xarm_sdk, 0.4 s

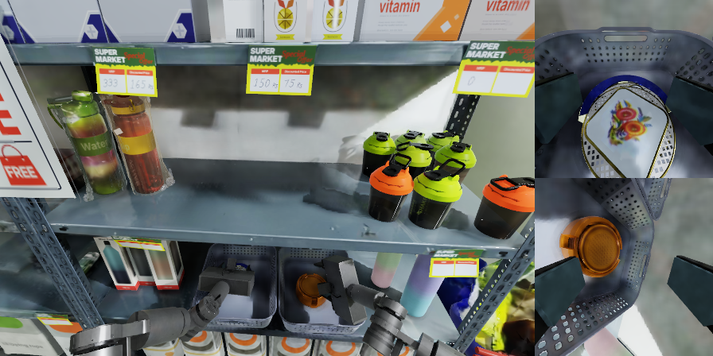R 581 -172 128, 73 29 -62, 58 21 79, 82. L 665 109 74, 84 -10 -52, -13 -99 -1, 81. Base. Camera 62 2 787, 87 0 -50, 0 -100 0
right.set_servo_cartesian([580.5, -172.3, 128.2, 128.2, -0.6, 110.9])
right.set_gripper_position(847)
left.set_servo_cartesian([665.3, 109.1, 74.4, -178.6, -58.3, -8.6])
left.set_gripper_position(843)
base.move(0.0, 0.0, 0.0)

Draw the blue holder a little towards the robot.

right.set_servo_cartesian([580.1, -172.3, 128.7, 128.2, -0.6, 110.8])
right.set_gripper_position(849)
left.set_servo_cartesian([669.9, 108.9, 73.3, -179.6, -59.0, -7.5])
left.set_gripper_position(850)
base.move(0.0, 0.2, 0.0)
